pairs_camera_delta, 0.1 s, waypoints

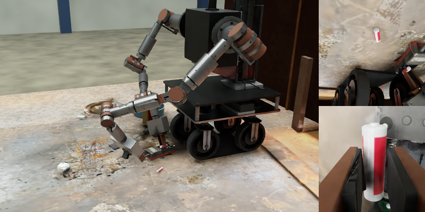R 19 213 1988, 25 97 -4, -60 19 78, 14. L -107 234 1640, 39 59 71, -72 -29 63, 72. Camera 958, 0 -94 -34

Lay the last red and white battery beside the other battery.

R: position x=-11 y=+10 z=-32 rotation rx=-2.4 ry=-3.3 rz=+3.0 grip=-4 | L: position x=+0 y=+0 z=+0 rotation rx=+0.5 ry=-0.4 rz=+0.4 grip=-1
